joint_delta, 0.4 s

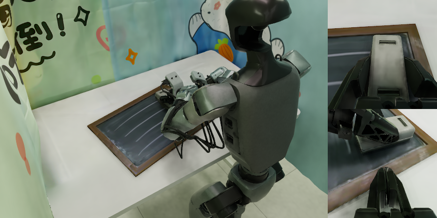R joints -45 -10 7 36 -14 1 63, 325 -8 15, 24 81 -54, 96 -27 2, 0. L joints -43 25 -46 1 -67 19 67, 352 71 33, 79 13 -60, 14 -99 -2, 51. Camera -376 493 738, 64 -36 -68, -49 -87 0

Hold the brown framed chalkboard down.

R503497499509495511497500 L463469518557508479514459
